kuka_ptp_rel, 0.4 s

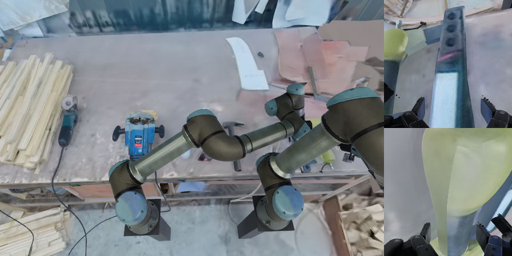R joints 8 -71 123 -118 -50 -84, 358 -646 39, 59 40 -70, -5 88 47, 68. L joints 24 -21 31 -105 -119 -65, 369 -519 33, -40 -26 -88, -2 96 -27, 80. Camera -188 49 1080, 53 1 -85, -3 -100 -3

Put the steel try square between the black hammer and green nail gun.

R: PTP_REL {A1 -2.02, A2 -4.91, A3 -2.90, A4 9.31, A5 -0.83, A6 -2.39}
L: PTP_REL {A1 1.32, A2 -1.60, A3 -2.47, A4 4.79, A5 -0.11, A6 1.49}
L: GRIP(80.3)
